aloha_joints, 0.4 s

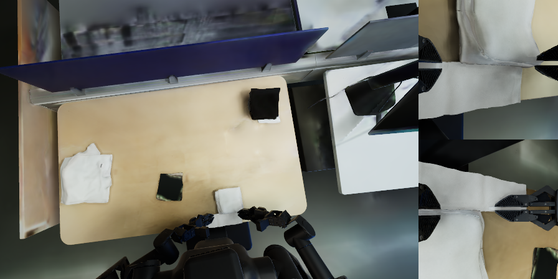R joints 69 -39 -15 -126 12 -18 56, 53 -168 62, -3 74 -67, 100 3 0, 9. L joints 30 54 -52 -141 -23 38 -26, 35 4 23, 2 -65 -76, -100 -2 0, 9. Camera 398 -36 1131, 10 0 -100, -12 -99 -1
[0.517, 0.936, -0.914, -2.464, -0.395, 0.658, -0.447, 0.08, 1.212, -0.676, -0.259, -2.203, 0.201, -0.315, 0.980, 0.08]

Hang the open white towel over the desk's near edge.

[0.517, 0.936, -0.914, -2.464, -0.395, 0.658, -0.447, 0.00, 1.322, -0.630, -0.278, -2.186, 0.261, -0.413, 0.921, 0.00]
